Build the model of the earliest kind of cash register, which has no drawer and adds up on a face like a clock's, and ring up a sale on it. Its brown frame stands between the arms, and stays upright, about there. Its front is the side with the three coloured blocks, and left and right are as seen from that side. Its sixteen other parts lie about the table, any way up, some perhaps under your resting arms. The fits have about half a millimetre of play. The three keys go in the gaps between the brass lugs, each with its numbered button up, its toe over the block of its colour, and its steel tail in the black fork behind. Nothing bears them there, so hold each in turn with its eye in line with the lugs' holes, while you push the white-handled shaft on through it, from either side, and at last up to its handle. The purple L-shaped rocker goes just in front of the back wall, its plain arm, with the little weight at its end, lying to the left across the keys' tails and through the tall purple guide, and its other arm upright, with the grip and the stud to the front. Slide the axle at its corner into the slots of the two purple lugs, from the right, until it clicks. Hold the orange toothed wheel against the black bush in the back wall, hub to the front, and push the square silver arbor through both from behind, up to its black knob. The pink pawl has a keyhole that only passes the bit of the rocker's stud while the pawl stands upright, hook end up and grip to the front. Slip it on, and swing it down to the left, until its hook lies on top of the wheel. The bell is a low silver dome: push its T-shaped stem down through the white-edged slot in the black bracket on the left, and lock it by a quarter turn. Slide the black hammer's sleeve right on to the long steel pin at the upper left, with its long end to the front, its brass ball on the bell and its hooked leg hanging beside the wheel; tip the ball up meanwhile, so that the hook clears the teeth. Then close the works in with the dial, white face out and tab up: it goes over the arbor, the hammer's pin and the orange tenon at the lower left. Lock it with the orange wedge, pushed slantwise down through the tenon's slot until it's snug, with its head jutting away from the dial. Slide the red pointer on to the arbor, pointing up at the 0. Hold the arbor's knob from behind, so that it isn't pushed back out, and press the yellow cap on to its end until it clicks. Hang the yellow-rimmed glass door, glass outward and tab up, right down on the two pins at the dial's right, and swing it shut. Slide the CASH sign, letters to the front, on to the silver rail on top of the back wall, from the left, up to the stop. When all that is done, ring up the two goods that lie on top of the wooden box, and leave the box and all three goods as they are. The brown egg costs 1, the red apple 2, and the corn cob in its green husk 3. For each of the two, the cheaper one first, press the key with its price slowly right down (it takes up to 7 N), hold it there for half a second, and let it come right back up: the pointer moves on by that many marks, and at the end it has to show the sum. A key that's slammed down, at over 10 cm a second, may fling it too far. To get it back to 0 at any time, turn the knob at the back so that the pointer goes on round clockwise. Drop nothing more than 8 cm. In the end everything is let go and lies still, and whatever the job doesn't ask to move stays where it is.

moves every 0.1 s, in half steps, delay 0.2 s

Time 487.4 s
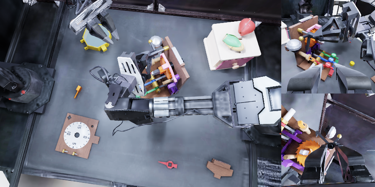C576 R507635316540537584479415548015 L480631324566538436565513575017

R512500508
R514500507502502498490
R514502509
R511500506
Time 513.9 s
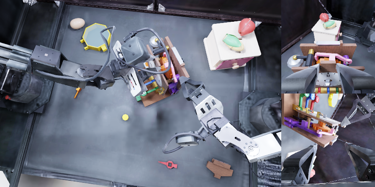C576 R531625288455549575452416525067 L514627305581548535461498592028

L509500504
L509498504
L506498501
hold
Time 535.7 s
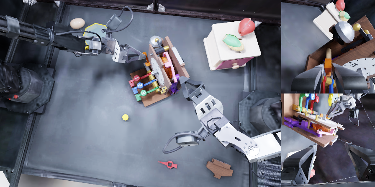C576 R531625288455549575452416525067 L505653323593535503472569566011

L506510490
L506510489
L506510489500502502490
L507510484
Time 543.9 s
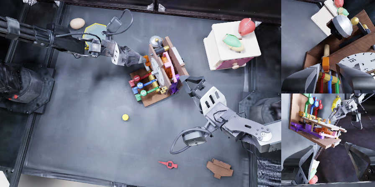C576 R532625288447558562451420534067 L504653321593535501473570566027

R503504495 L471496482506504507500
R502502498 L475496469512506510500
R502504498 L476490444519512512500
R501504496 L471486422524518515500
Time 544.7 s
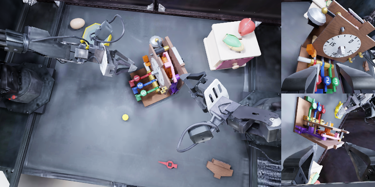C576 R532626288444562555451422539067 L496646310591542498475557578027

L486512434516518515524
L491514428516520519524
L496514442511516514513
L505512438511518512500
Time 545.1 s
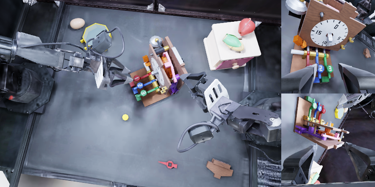C576 R532626288444562555451422539067 L493646299587550495479545587043

L512516434511518514500
L508528423515522521500
L501540422516520527500
L505530421514520519500
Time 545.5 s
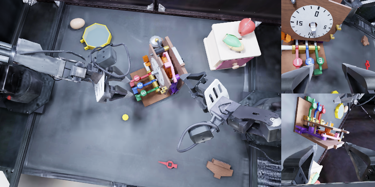C576 R532626288444562555451422539067 L493647289582557490486537592050

L510518416514524509500
L509512439511520504500
L503516438512520508500
L498520435513518512500
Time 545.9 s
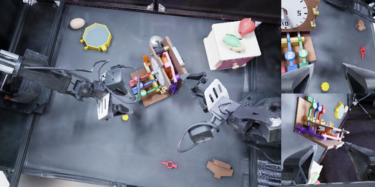C576 R532626288444562555451422539067 L494650275575565484495530595050

L492524416514524515500
L488526408516526515500
L491524422513520514500
L498524423513520514500
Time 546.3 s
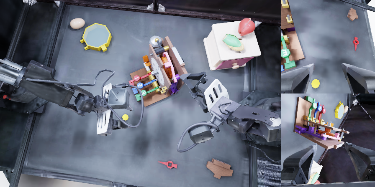C576 R532626288444562555451422539067 L493651264569570480505522597050

L505522419515522513500
L502520434511516512500
L512520434511514512500
L526522431513514512500
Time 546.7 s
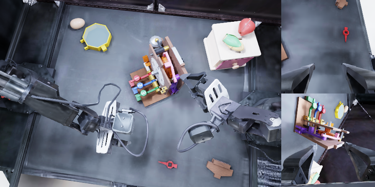C576 R532626288444562555451422539067 L493654252561576478515515598050

L523520444510512508500
L531520446510510506500
L543526446510508508500
L539526455510506508500
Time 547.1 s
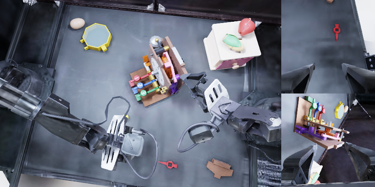C576 R532626288444562555451422539067 L497656242556580479521511597050

L546526457508506507500
L556530457507504505500
L561532460507502505500
L560536465507502505500
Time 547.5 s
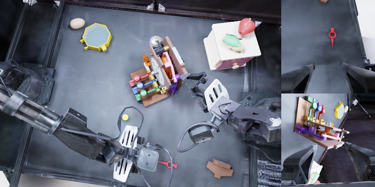C576 R532626288444562555451422539067 L505660235552583481524507597050

L552536468507502505500
L547532473507502503500
L537524480
L531518481504502501500
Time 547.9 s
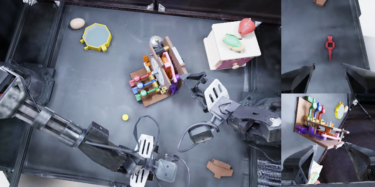C576 R532626288444562555451422539067 L515666230550585485524503597050

L518512488
L514512491
L514512491
L514512491502500502500
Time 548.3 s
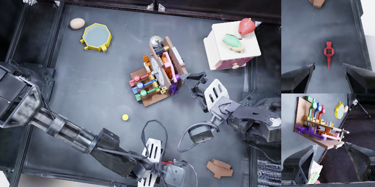C576 R532626288444562555451422539067 L520670228549586486525501597050

L513508493
L510508492
L510508492
L511510496
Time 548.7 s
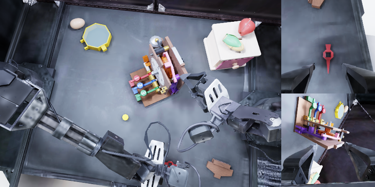C576 R532626288444562555451422539067 L522671227548587487525501597050

L509506496
L507500496
L503500497
L504500499
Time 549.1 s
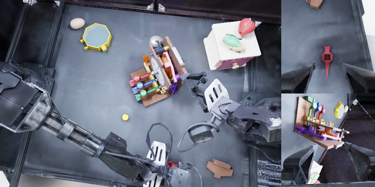C576 R532626288444562555451422539067 L523673226548587487525501597050

L503498497
L504498499
hold
hold
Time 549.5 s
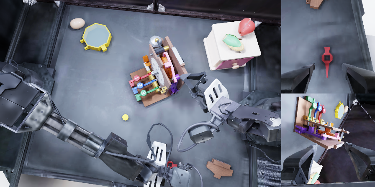C576 R532626288444562555451422539067 L523673226548587487525501597050

hold
L506506501
L510514500
L514524499
L516524497
L514522497
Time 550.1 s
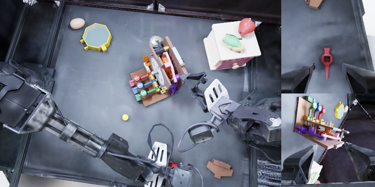C576 R532626288444562555451422539067 L524675226548587487525500597050

L514516497
L512514497
L510510500
L508512500
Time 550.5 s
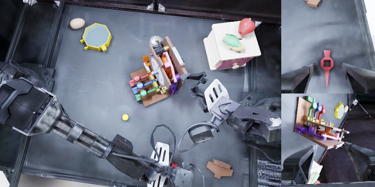C576 R532626288444562555451422539067 L527679226548587488525500597050

L508512498
L508508498
L504506499
L500508500
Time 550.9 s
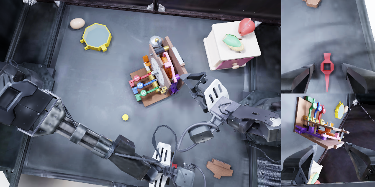C576 R532626288444562555451422539067 L528680225548587487525500597050

L500506500
L498508502
L498508502
L498510502
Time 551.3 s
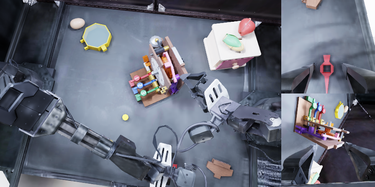C576 R532626288444562555451422539067 L529680225549586487525500597050

L497508503500500502462
L497508503501500504462
L496508499500500502475
L492506491500500502490
L492506491500502502490
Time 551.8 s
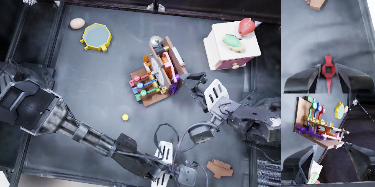C576 R532626288444562555451422539067 L530680227549586487524500597022

L492506490500502502490
L492506493
L492506493
L492506493
L492506493
L492506493
L492506493
L492506491
L492506493
L492506493
L492506493
L492506493
L492506491
L492506493
L493506495
L493498495
L492486493
L491470496
L492454502
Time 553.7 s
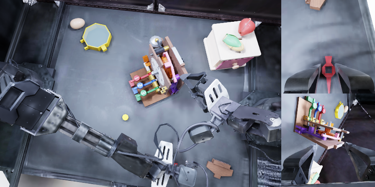C576 R532626288444562555451422539067 L530680227549587488525500597022

L491450508
L495446513
L498448517499500494490
L500446518498500492490
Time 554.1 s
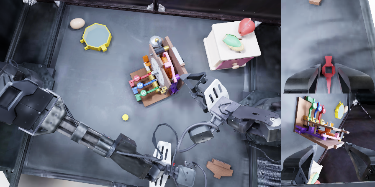C576 R532626288444562555451422539067 L527680227545588488525500597022

L506450517498500492490
L506454519496500493490
L507454525497498495490
L508454527497498495490
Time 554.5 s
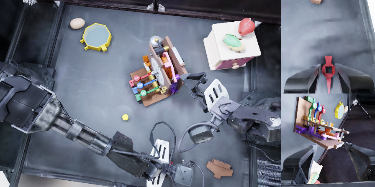C576 R532626288444562555451422539067 L525678228545589488526500597022

L507456521498498492490
L508458517498498492490
L510460510499500494490
L512458508497498495490
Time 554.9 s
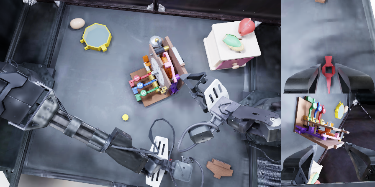C576 R532626288444562555451422539067 L524677231545589488526500597022

L510460508497498495490
L514460507498498492490
L510468508499498494490
L507480503
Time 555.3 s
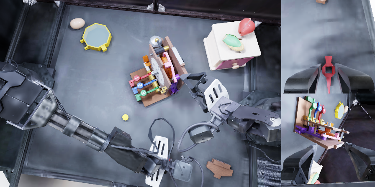C576 R532626288444562555451422539067 L524675231545588488525500597022

L505490503
L502494500
hold
L502496500
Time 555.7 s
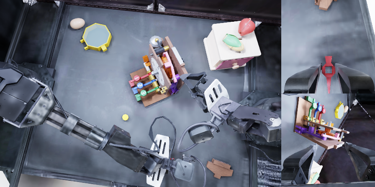C576 R532626288444562555451422539067 L526672232547587488525500597022

hold
hold
L502496500
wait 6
L493498516511512502490
L488492529523522501490
L484488538531528501490
L481492543533530503490
L476498542534530505490
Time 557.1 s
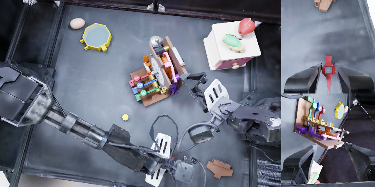C576 R532626288444562555451422539067 L525670234547588491533492594022

L477498546534530505490
L475498544534530507490
L475498544534530507490
L477498544534528505490
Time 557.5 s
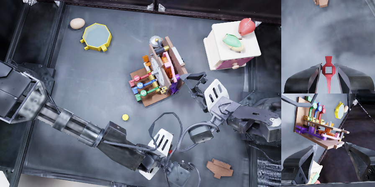C576 R532626288444562555451422539067 L523667241545589500550475583022

L477500546534528505490
L474500542536530505490
L474500542536530506490
L474500542536530506490
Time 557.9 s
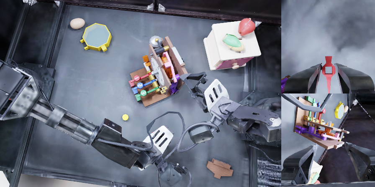C576 R532626288444562555451422539067 L520664249545589509564461566022

L474500540534530507490
L473500537534530505490
L474502538534530505490
L474500538534530507490
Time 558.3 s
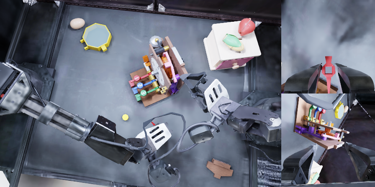C576 R532626288444562555451422539067 L518662256546587519575450544022

L474502538536530506490
L476500538536532506490
L473504537536532506490
L473504537534532507490
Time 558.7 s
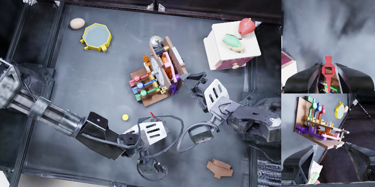C576 R532626288444562555451422539067 L515659264549583527581445519022

L473506537534530507490
L475504536534530507490
L476506540536530506490
L474506542536530506490
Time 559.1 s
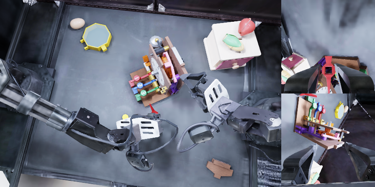C576 R532626288444562555451422539067 L513656270554577533583445492022

L475508544536530506490
L477506544536530506490
L477506546536530506490
L477508544537530508490
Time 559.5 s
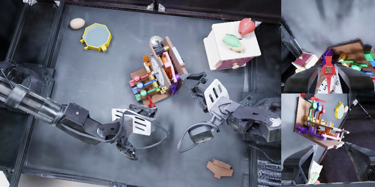C576 R532626288444562555451422539067 L510652277561570538579450465022

L475510544537530508490
L474512542537530508490
L474512542537530508490
L476514542537530510490
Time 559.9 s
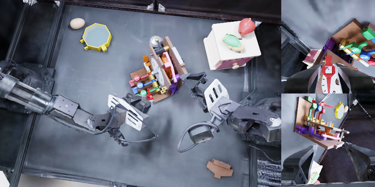C576 R532626288444562555451422539067 L508649284567563539571460442022

L476514542537530508490
L475514544537528508490
L474514542537530510490
L482522541533526511490
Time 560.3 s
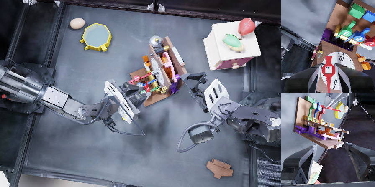C576 R532626288444562555451422539067 L505646291574556538559474424022

L490528539529520512490
L495532534525516511490
L494532528521512512490
L491534516515506511490
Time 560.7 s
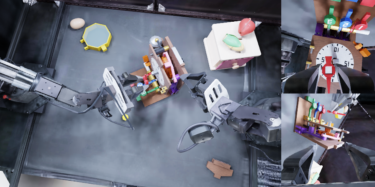C576 R532626288444562555451422539067 L505644297579550536547489413022

L493536514510504510490
L495538515510504510490
L496540519511504512490
L496542519511504512490
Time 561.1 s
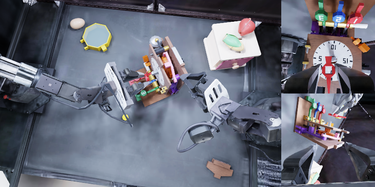C576 R532626288444562555451422539067 L506643299580548536543495410022

L495544515511504512490
L492546510509502512490
L491546506507500513490
L491544504504500511490
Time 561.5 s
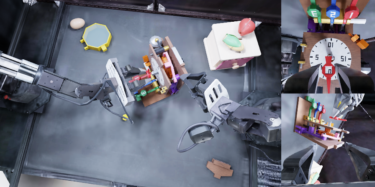C576 R532626288444562555451422539067 L507643302581547536541498409022

L489546504504500511490
L490544502504500511490
L490534502502500510490
L495520503
